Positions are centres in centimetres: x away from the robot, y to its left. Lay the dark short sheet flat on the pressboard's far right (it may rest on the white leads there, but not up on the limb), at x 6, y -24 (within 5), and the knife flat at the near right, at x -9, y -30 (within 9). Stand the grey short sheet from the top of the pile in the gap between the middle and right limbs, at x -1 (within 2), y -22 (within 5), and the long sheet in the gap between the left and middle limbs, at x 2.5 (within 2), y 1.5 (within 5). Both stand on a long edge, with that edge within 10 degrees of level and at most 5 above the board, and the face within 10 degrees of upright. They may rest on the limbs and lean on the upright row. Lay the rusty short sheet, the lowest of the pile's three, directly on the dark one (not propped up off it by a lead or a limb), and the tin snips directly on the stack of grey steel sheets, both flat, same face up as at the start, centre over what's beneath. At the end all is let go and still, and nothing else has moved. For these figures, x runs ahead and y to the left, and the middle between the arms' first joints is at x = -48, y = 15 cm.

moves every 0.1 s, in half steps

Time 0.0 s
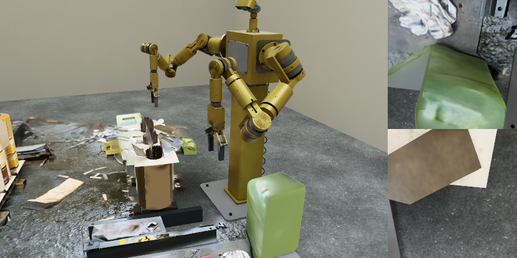C521 R437667798498600499471501596092e462616844 L525659576502600500465501594091e563611554

R505508498500510500500
R513518494500522500500 L499502504
R527538484498544499500 L499502504
R538554477496566499500e533534508
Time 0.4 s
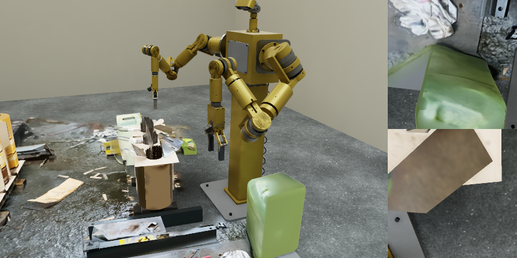C521 R439672796498600498499502600092e466621842 L525659576502600500465501594091e563611554

R551572471494580498500e546544508
R552580478496590499500
R556588473497578497500
R555592471497566497500
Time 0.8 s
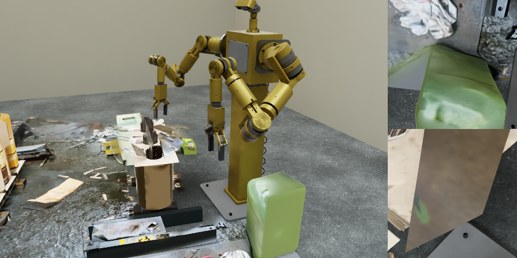C521 R447688791495600497559505581092e477632841 L525659576502600500465501594091e563611554

R543570479497542497500e554534504
R531548490497518497500e527510518
R515524501501506498500
R510508501
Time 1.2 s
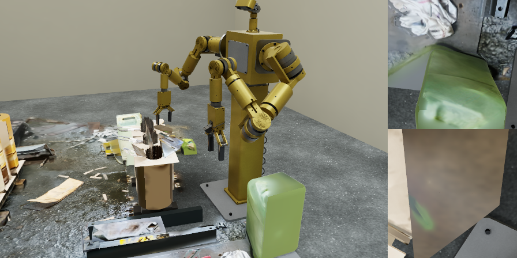C521 R452696789496600496570506572092e484636842 L525659576502600500465501594091e563611554

R503502499
R503502499
R505502498
R505502498
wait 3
R498512499
R496522499
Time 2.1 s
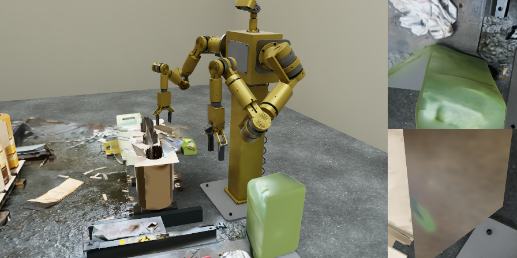C521 R452697788496600496570506571092e485636842 L525659576502600500465501594091e563611554

R500534500
R500542500500502500500
R504536501
R504528499e502496511
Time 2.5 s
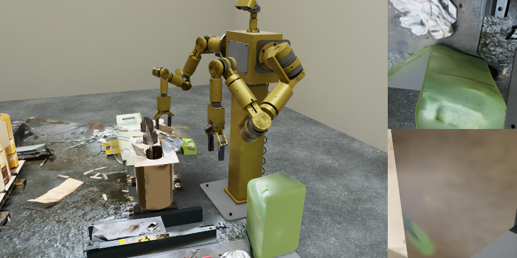C521 R451705788496600496571506570092e488638843 L525659576502600500465501594091e563611554

R502514501e496494511
R501504504
hold
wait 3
R500504500
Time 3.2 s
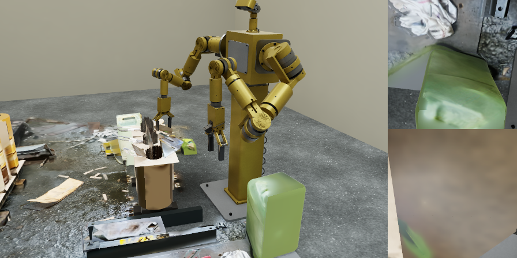C521 R451706788496600496571506571092e488637844 L525659576502600500465501594091e563611554

R500506500
hold
R500504500
R500504500e491492507
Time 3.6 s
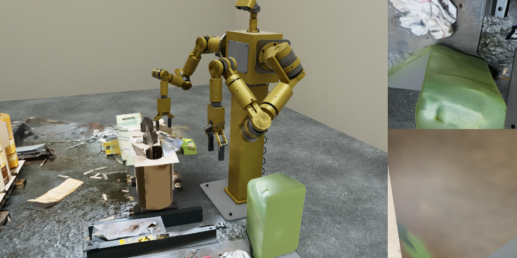C521 R451707788496600496571506570093e488637845 L525659576502600500465501594091e563611554

R500500500
R500500500
hold
R503498499
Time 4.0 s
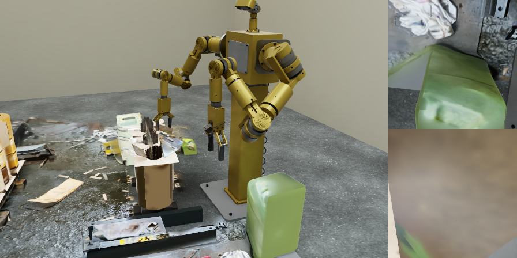C521 R451707788496600496571505570094e487636846 L525659576502600500465501594091e563611554

R500496500
hold
R500496500
R502492501
R500494500
hold
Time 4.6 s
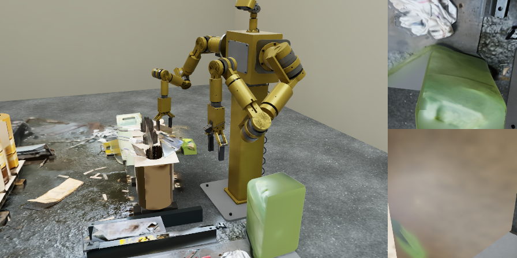C521 R452707789497600497571505571093e487636846 L525659576502600500465501594091e563611554

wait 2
R500500500500500500475
R498500499500500500475
R497496501500502500483
R502496501500500500487
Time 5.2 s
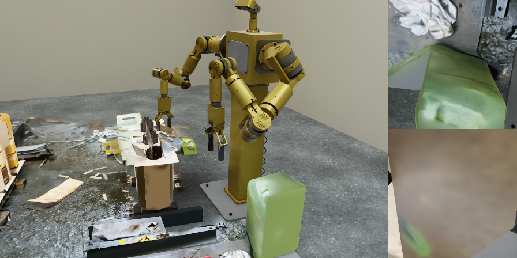C521 R452706788496600496571505570082e487636845 L525659576502600500465501594091e563611554

R500498500500500500487
R500500500500500500487
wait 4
R500484500
R502470501500498500490
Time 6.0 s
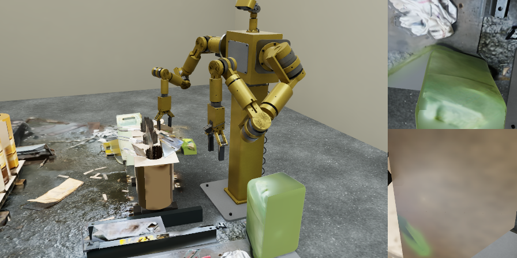C521 R453704789497600497571504571082e485635845 L525659576502600500465501594091e563611554

R499434502500494500490
R499402504499490502490
R476392491499468504490e421442495
R458390487499446504490
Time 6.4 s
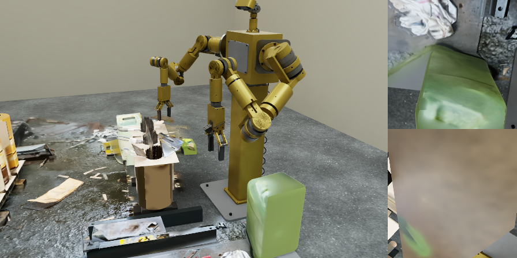C521 R452685788498600496556504583082e473627844 L525659576502600500465501594091e563611554

R437416469497426503490
R421444459499406504490
R421456461501404503490e432420476
R422460457499404502490e443426465
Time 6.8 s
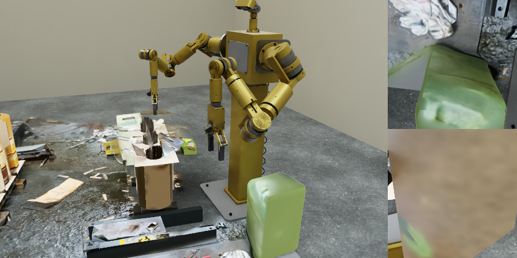C521 R438674781501600495486505599082e459612838 L525659576502600500465501594091e563611554

R421470459502402501490
R421476455503404499490
R421486453503402499490
R422494451503404499490
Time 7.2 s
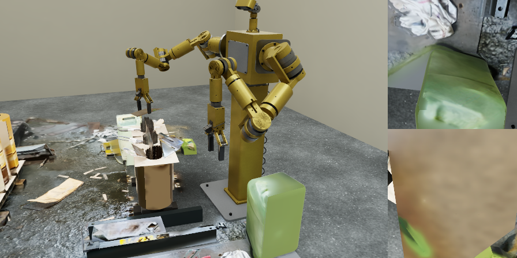C521 R421671773505600500420504560082e451600825 L525659576502600500465501594091e563611554

R422502451504404499490
R425508450507404498490
R438532454507416498490
R450554457504428499490
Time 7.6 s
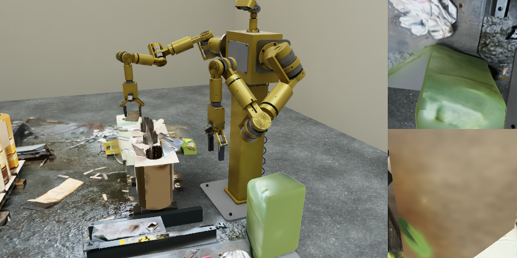C521 R406675765503600506400503502082e448590808 L525659576502600500465501594091e563611554

R483582477503460499490
R510600491501488498490
R513592500501494498490
R512574502
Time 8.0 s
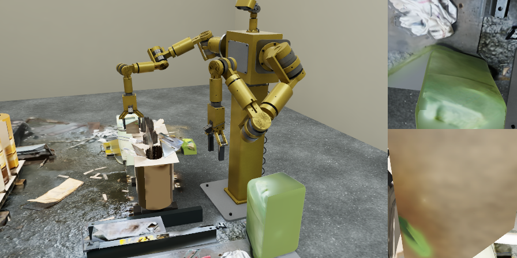C521 R404695763502600508402503482082e451594801 L525659576502600500465501594091e563611554

R510552501
R510536501
R504518499501500498490
R503506499
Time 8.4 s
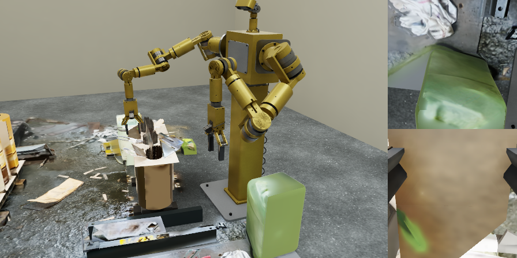C521 R405702763503600509402504482067e453596799 L525659576502600500465501594091e563611554

hold
Re502508507
Re502508507
hold
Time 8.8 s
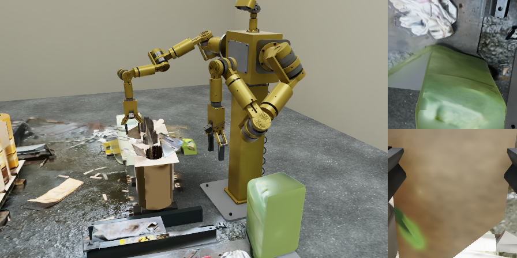C521 R405702763503600509402505482067e453596798 L525659576502600500465501594091e563611554

hold
hold
hold
hold
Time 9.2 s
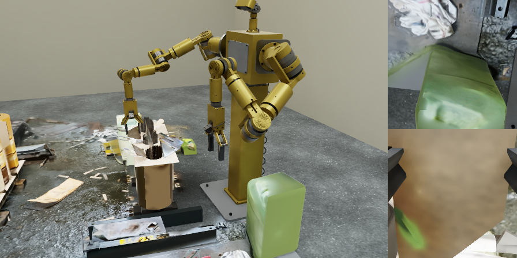C521 R405702763503600509402505482067e453596798 L525659576502600500465501594091e563611554

hold
R500486500500500500524
R499472497500500500524
R495438496499500502516
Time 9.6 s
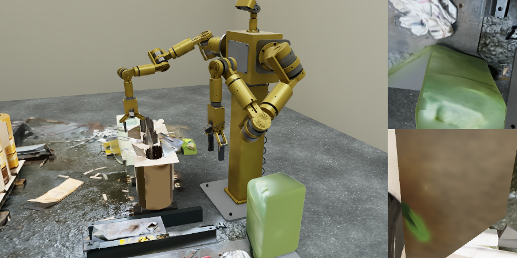C521 R406697762504600509402505482090e452595799 L525659576502600500465501594091e563611554

R494408492e486474516
R497392490499496502500
R510384484497494501500
R552422478492484504500
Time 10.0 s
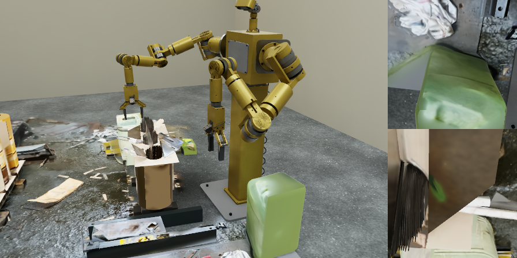C521 R410675759503600507403504478091e450591803 L525659576502600500465501594091e563611554

R594464474490474503500
R612496483493468502500
R614504484493470502500
R615520482495476502500
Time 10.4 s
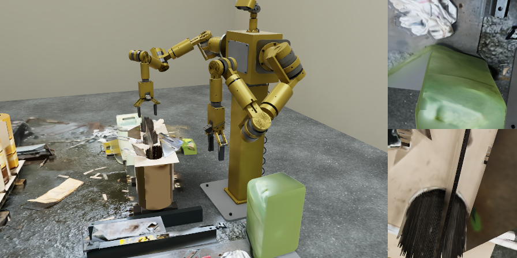C521 R433673753500600501409501458091e452600812 L525659576502600500465501594091e563611554

R614534479495480502500
R602550477498486499500
R583560481
R559546485
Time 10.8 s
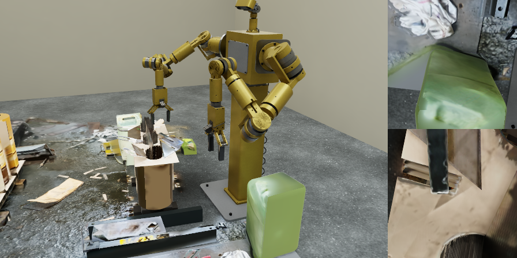C521 R451682750500600500412500452091e456609812 L525659576502600500465501594091e563611554

R538530490e521530495
R517512495
R507504498
hold
